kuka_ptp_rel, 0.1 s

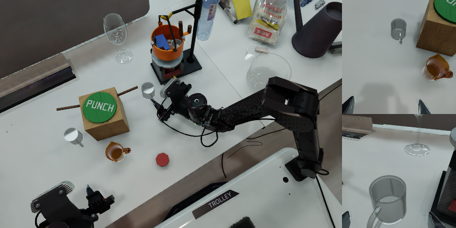R joints 37 122 54 57 14 0, 453 -16 58, 89 38 -25, 39 -92 0, 66. L joints 3 37 47 -47 2 0, 236 319 207, 77 3 -64, 4 -100 0, 59. Camera 117 126 771, 32 -18 -93, -48 -87 1

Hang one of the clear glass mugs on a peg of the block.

R: PTP_REL {A1 0.05, A2 0.12, A3 0.06, A4 0.12, A5 0.00, A6 -0.04}
L: GRIP(60.3)
